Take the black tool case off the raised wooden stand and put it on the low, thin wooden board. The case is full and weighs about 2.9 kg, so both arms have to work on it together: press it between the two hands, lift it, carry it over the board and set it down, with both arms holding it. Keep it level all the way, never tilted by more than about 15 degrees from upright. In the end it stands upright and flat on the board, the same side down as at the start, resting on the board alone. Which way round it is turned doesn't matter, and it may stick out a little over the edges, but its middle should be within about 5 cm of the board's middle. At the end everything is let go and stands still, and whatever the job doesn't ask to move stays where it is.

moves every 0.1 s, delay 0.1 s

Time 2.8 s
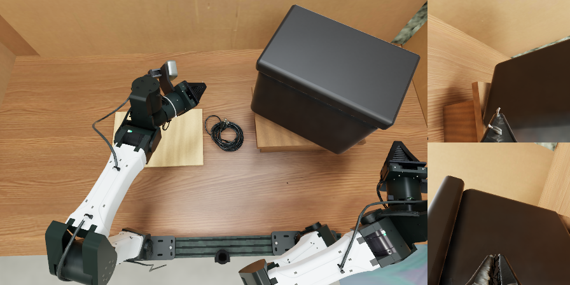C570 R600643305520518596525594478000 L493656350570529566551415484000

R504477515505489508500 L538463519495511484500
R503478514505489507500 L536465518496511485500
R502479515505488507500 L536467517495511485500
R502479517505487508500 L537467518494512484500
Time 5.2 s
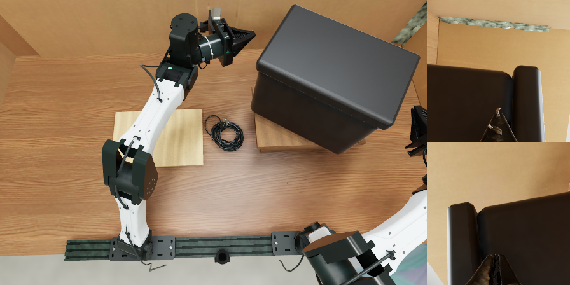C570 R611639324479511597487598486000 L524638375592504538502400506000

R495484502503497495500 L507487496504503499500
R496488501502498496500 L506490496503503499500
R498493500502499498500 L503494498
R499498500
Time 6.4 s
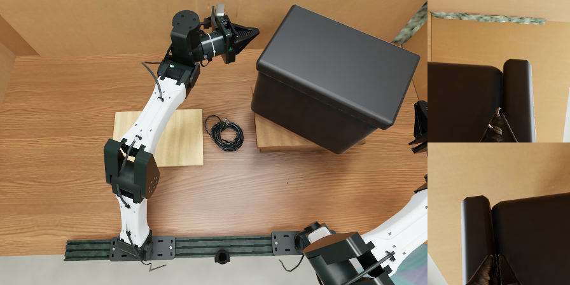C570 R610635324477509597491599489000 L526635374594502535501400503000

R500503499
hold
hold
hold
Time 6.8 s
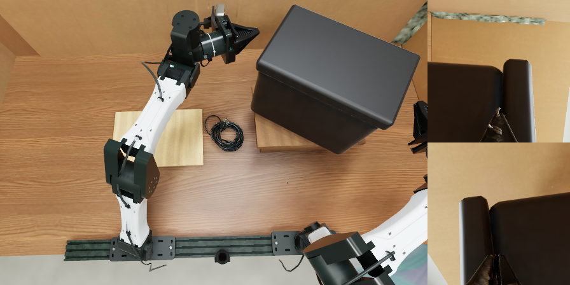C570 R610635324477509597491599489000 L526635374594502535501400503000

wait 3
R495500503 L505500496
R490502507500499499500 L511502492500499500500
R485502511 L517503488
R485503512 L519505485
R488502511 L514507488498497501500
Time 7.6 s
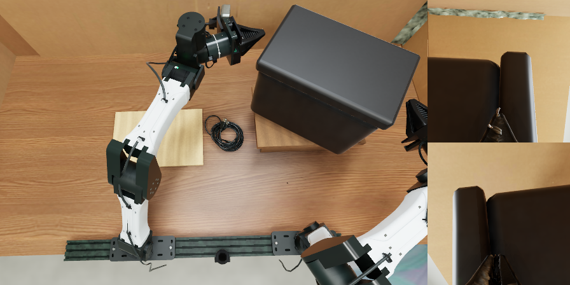C570 R606636326474509596493599489000 L530635372594500533500400501000

R492502509499502502500 L509504490499496501500
R492500506499500502500 L508499486500499500500
R491500504499498502500 L510496480500503500500
R485494501501494500500 L513485469502507499500
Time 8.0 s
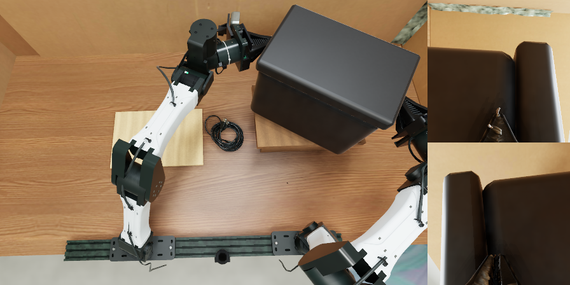C570 R601636329472509596492599489000 L535638370594502533501400502000

R480489499503491499500 L517476459504511498500
R474483497504489497500 L521464448507515497500
R467478495506485496500 L524452437510518495500
R462472492508483494500 L525440428513521494500
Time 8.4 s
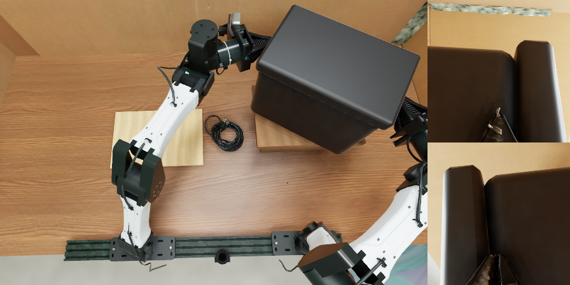C570 R600635329472509596493599489000 L535638370594502533501400502000

R456467490509480493500 L526428418516523492500
R452462487510479492500 L524421413518524491500
R448457485512477490500 L523416409519525491500
R446453484513477489500 L520408407521525490500
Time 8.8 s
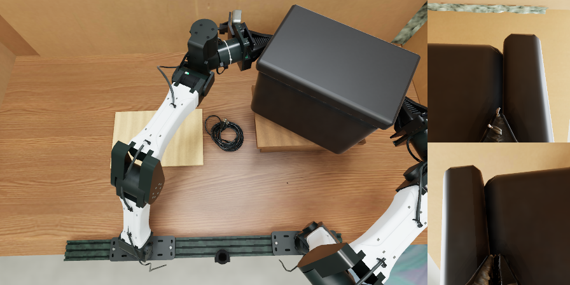C570 R600635329472509596493599489000 L536635369594500533500400499000

R445449482513476488500 L518399404523525489500
R444443482513476488500 L517394403523525489500
R443437481513476487500 L517388402523525489500
R443430480514476487500 L516381400523525489500
R442423480516476485500 L516375399524525488500
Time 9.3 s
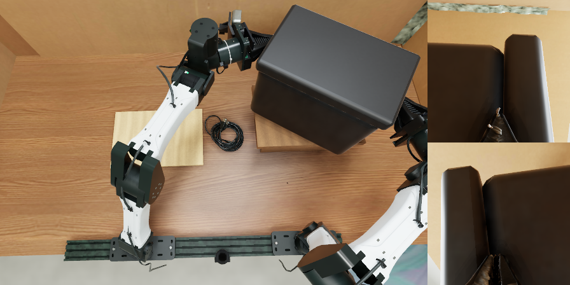C570 R600635329472510596491599487000 L536635369594502533501400502000

R442418480517476485500 L515368398526525487500
R442416480516476485500 L515363397528525486500
R441420480516475485500 L515365397528525486500
R441424480516475485500 L515372398528525486500
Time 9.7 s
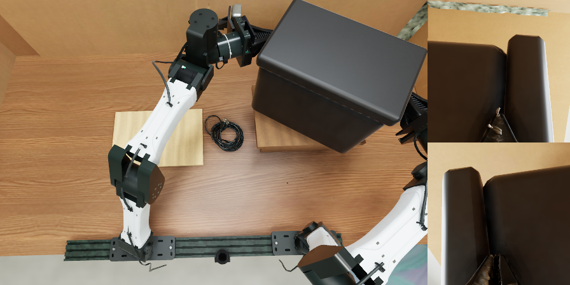C570 R599627328473509596491599488000 L535627368594503534502400503000

R442433481515475486500 L516384399527526487500
R443440481514475487500 L517395401526526487500
R443445482513475487500 L518402402524526488500
R443446482513475487500 L518404402524526488500
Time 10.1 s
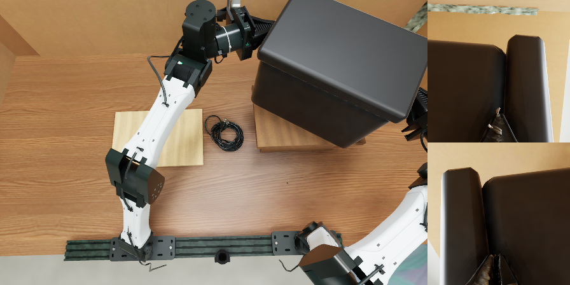C570 R599624328473509596492599489000 L534622367594501534501400501000

R443444482515475486500 L518404402524527488500
R443442481516475485500 L518404402524527488500
R443443481515475486500 L518404402524526488500
R443445481514475486500 L518404402524526488500
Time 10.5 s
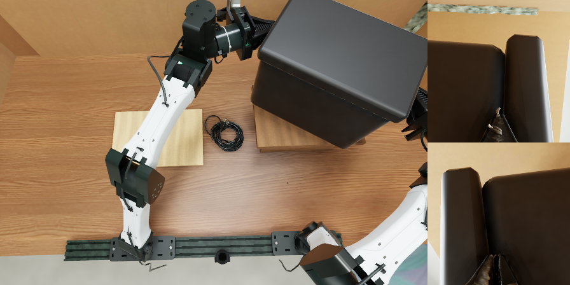C570 R599624328473509596492599488000 L535622367594501534501400501000

R442444481515475486500 L518404402524526488500
R442443481515475486500 L518404402524526488500
R442443481515475486500 L518404402524526488500
R442444481515475486500 L518404402524527488500
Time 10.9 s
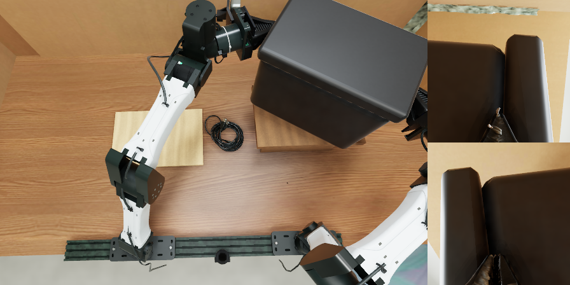C570 R599625328473510596492599488000 L535622367594501534501400501000

R442443481515475486500 L518404402524526488500
R442443481515475486500 L518404402524526488500
R437443481515474486500 L511405402524525488500
R431443481515473486500 L504406402524524489500
R420443481516471486500 L490409402523521489500
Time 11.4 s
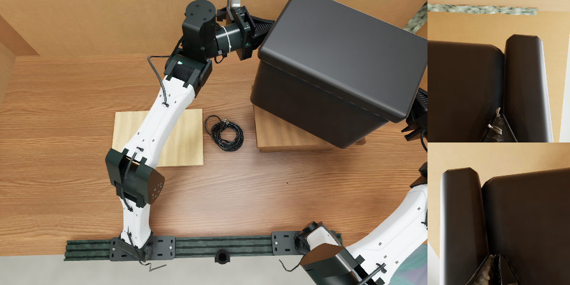C570 R599625328473510596492599487000 L534622367594501535501400500000

R411443480516469487500 L477413400522519490500
R406443478517469487500 L469407395523518491500
R404443473517469488500 L465394390526517490500
R405443470518469489500 L464385388529516489500
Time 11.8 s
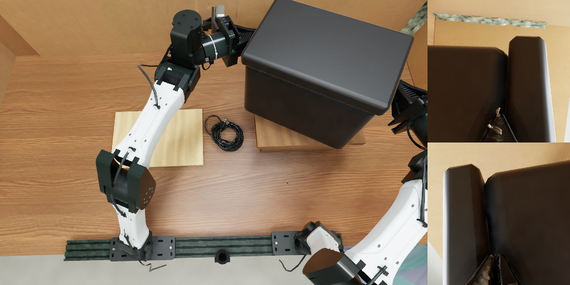C570 R590624332465511593493599486000 L524631369591505540503400506000

R407446469518469490500 L465386389529515489500
R410449470517470492500 L469394392528515491500
R413451470517471493500 L473406396526515493500
R416450469517471493500 L477416400525515494500
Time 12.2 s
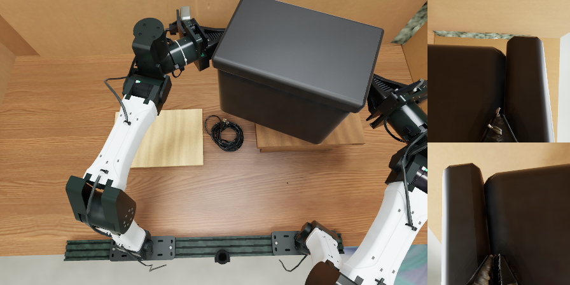C570 R573622335454509588496599488000 L503623363586502551501400501000

R418448467518472494500 L481423403524515495500
R420446466519472495500 L483426405523515497500
R421445465519471496500 L484426406523515497500
R422444464519471496500 L486426406524514498500
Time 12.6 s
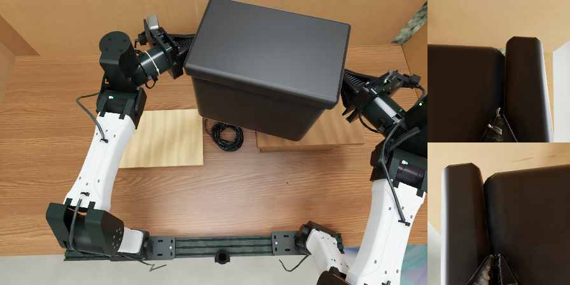C570 R561623337446509584497599487000 L488623360581502559501400502000

R424443464520471497500 L488428408524514499500
R425442465520471498500 L490431410523514500500
R427441467520471499500 L493435413522514501500
R428442468519472500500 L495440415521513502500
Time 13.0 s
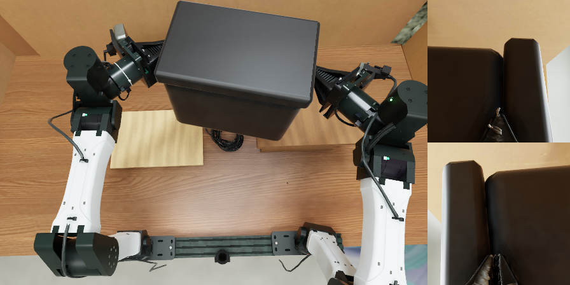C570 R546622338437509577500599488000 L472621354574501568501400500000

R430437468520472501500 L498442418521513503500
R431432466521472503500 L500444419520514504500
R432425463523472504500 L503446420520514505500
R433421461524473505500 L505448422520515506500
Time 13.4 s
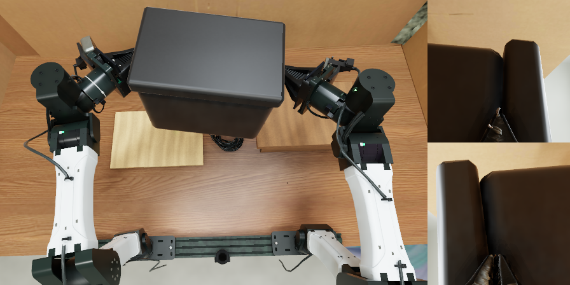C570 R529627342427512567502599484000 L454621349564501577501400501000

R435419460525473506500 L508451424520515507500
R436420460525473507500 L511456428519515508500
R437422460524474507500 L513461432518515509500
R438425460523474508500 L515466435517515510500
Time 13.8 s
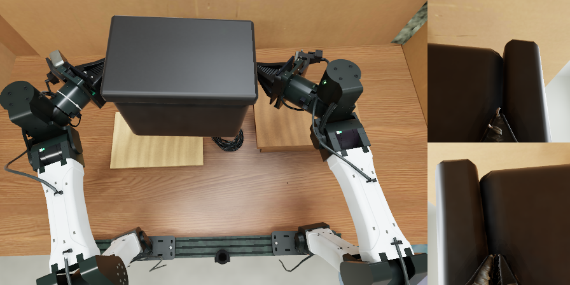C570 R516628344421512560503599485000 L441622344557500582501400500000

R439426459524474509500 L517469438516515511500
R440428458524474510500 L519473441516515511500
R441428457524475510500 L521475445516515512500
R443429457524475511500 L523480448514515512500
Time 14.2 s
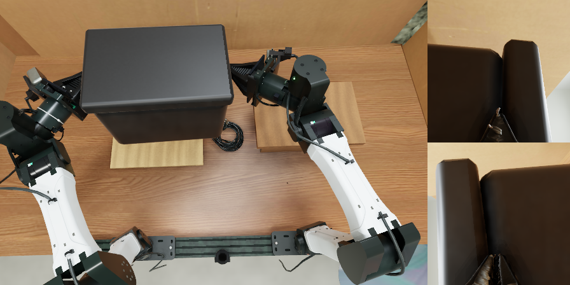C570 R501634346415512552505599486000 L425628339548500588501400499000

R443431458523475512500 L524483452513516512500
R444434458523475512500 L526486455513516513500
R446437457522475512500 L527489459512516513500
R447440457522476512500 L529496463510517512500
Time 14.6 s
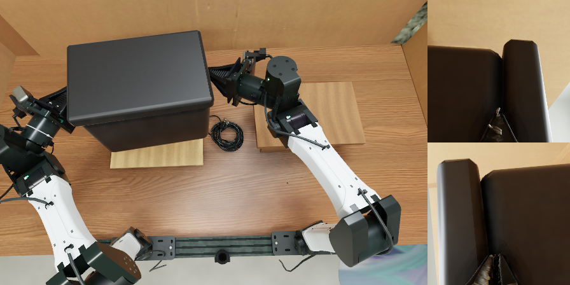C570 R490640348412510545505599487000 L415635335541500591502400499000

R448443457522476512500 L530501467509518512500
R451448457521476512500 L532506471509518511500
R452454456520476512500 L533511476508519511500
R454461455519476512500 L535518480505520508500
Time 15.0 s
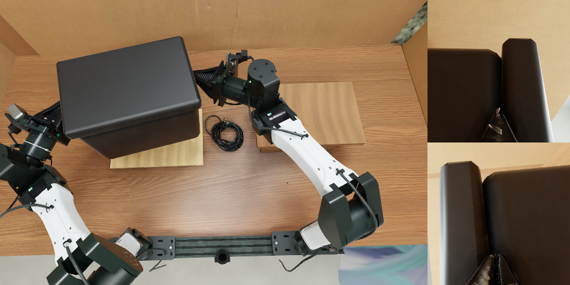C570 R480647351409507540504600491000 L407645331533498594506400495000

R456469454518476511500 L536522482503520507500
R460475454516476509500 L538523483503520507500
R462477454516476509500 L540522485504520508500
R465469453517477509500 L543516486505521508500
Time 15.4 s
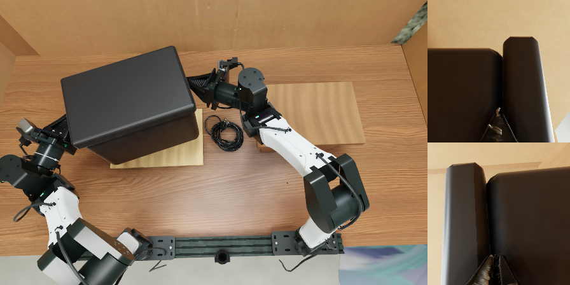C570 R477659353408506538503600491000 L404659330531499595504400498000

R466461453517477510500 L543510487505521508500
R466452452518477511500 L543505488505521508500
R466447452519477511500 L543502489505521508500
R466447452519477511500 L543501489505521508500
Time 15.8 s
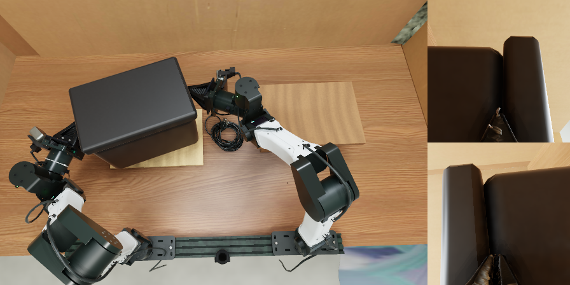C570 R476670354408508538505599490000 L404669329530499595504400498000

R466449453519477511500 L543502489505521508500
R466445453518477511500 L543496489505521508500
R466440452518477510500 L543490489505522507500
R466434452518477510500 L543484489506522508500
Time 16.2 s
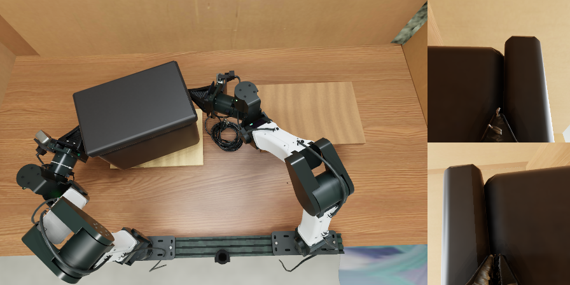C570 R476675354408508538504599490000 L404675329530500595503400499000

R466430451519477511500 L543483489505522508500
R466429451519477511500 L543483489504521507500
R466430451519477511500 L543482489505521507500
R466430452519477511500 L543481489506521508500
